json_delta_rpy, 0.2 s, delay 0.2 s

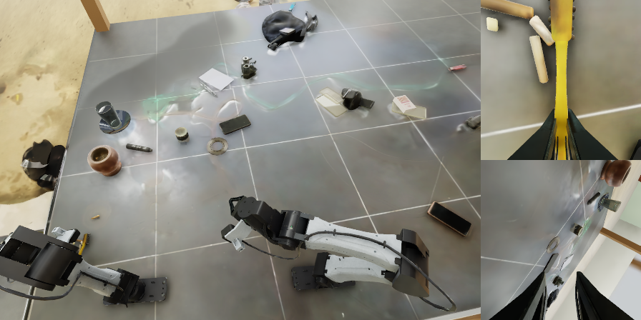R 199 -39 303, 65 50 -57, 20 62 76, 30. L 101 523 121, 6 -16 -99, 4 -99 16, 10. Camera -121 -50 1047, 54 -2 -84, -7 -100 -2

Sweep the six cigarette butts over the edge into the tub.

{"right": {"grip": 0.31}, "left": {"position": {"x": 0.0, "y": 27.6, "z": -0.1}, "rotation": {"roll": 0.1, "pitch": -0.2, "yaw": -0.2}, "grip": 0.00}}
